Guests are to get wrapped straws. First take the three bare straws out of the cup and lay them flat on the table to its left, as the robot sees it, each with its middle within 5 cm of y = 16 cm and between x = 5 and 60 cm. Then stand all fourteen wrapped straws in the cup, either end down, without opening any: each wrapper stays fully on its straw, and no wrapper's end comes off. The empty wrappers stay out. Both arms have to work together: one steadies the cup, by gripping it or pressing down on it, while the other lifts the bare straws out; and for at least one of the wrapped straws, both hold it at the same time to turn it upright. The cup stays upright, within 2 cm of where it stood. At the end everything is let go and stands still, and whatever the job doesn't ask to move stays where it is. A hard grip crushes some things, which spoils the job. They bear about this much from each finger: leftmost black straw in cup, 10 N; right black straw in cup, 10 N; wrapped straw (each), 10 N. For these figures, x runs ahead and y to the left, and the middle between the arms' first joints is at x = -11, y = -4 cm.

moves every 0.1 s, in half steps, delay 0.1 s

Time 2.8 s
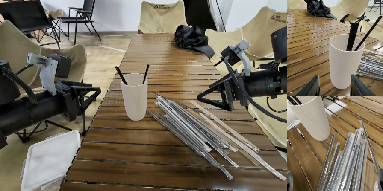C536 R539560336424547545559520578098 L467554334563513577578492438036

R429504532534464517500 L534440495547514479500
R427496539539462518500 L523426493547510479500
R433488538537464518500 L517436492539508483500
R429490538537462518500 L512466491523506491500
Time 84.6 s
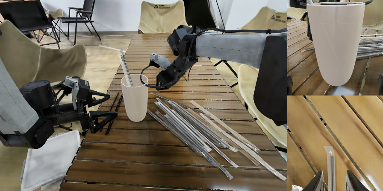C536 R513586384456582536561498579027 L473575343591509540540498409097

R500496502
hold
hold
hold
hold
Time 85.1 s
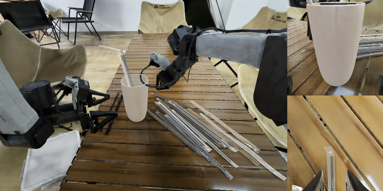C536 R513586384456582536561498579027 L473575343591509540540498409097

hold
R502508500500500500490 L509502504
R502514498498500498490 L518502506
R503534495495498497494 L541506518
R503552493493498495500 L562506529
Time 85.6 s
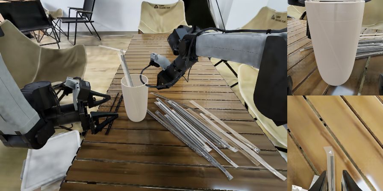C536 R513586384456582536561498579018 L474576343591509539540497408098

R504558491491498496500 L568504538505498497500
R503550493491500496500 L558500538505494497500
R503534495495500497500 L541494536505492497500
R502520498 L532488532507492496500
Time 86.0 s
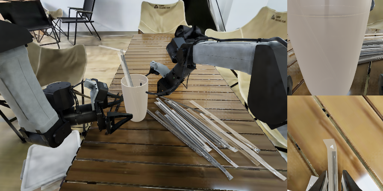C536 R514595382458585532561501579018 L484580345592510537537496407098

R502510498 L527484531507494496500
R502510498498500498500 L525488527505494497500
R501512496 L522488524505494497500
R501512496 L515490519504496499500
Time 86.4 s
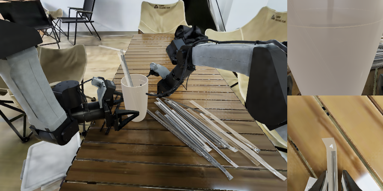C536 R514596383458585532561501579018 L489579348592509538539497408098

R503512495 L514492517
R501512494 L516492517
R501512496 L516492515
R501512496498500498488 L511494512
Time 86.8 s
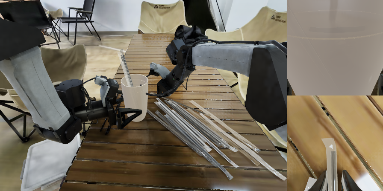C536 R514596383458585532561501579018 L491579350592509539539497408098

R501512496498500498488 L505496511
R503512493498500498495 L503496512
R503512495 L503494512
R501512496 L503494512
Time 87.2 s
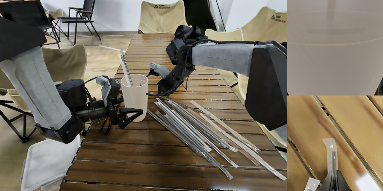C536 R514596383458585532561501579004 L491579350592509539539497408098

R503512495 L502494510
R501506496 L503492512503496497474
R501500496500500500500 L503492512503496497474
L502492510503498497486
R501502496 L504492509504498499495
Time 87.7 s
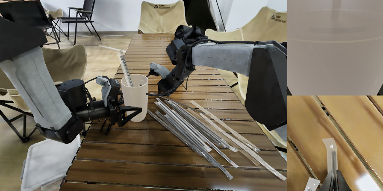C536 R514596383458585532561500579004 L491579350592509539539497408077

R501502496 L504492509504498499495
R501502496 L504492509504498499495
R501502496 L504492509504498499505
R501502496 L504492509
R501502496 L504492507
R501502496 L503492505
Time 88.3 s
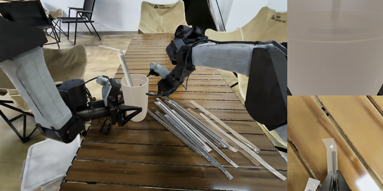C536 R514596383458585532561500579004 L491579350591509539540497408077

R501502496 L501494504
R501502496 L500494502
R501502496 L500494502
R503502495 L500494502
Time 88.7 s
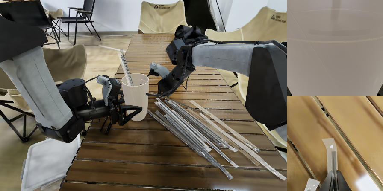C536 R514596383458585532561500579004 L492579351591509540540497408077

R501502496 L500494502
R501502496 L500494502
R501502496 L500494502
R503502495 L500494502
R501502496 L500496502
R501502496 L500496502
R503502495
R501502496
